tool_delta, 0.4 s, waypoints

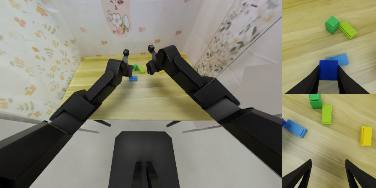R 74 360 382, -22 90 38, 87 0 50, 60. L -85 382 391, 15 79 59, 97 0 -26, 30. Base. Camera 466, 0 86 50, 100 0 0

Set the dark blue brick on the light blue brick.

R500500500500500500499 L485510495496499505494 B500500500
